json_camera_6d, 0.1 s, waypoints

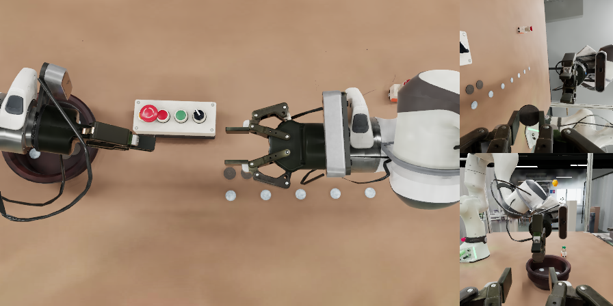R 2 -11 632, -100 0 7, 2 -99 17, 50. L -141 -15 662, 95 15 27, 29 -9 -95, 27. Camera 892, 2 -18 -98
{"right": {"position": [0.002, -0.011, 0.632], "rotation": [-0.071, -0.167, -0.983, 0.016, -0.986, 0.166], "gripper": 0.050}, "left": {"position": [-0.141, -0.015, 0.662], "rotation": [0.121, -0.984, 0.130, 0.290, -0.090, -0.953], "gripper": 0.027}}

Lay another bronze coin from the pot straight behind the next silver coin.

{"right": {"position": [-0.037, -0.024, 0.648], "rotation": [-0.015, -0.185, -0.983, 0.011, -0.983, 0.184], "gripper": 0.050}, "left": {"position": [-0.098, -0.021, 0.648], "rotation": [0.025, -0.989, 0.148, 0.105, -0.145, -0.984], "gripper": 0.000}}
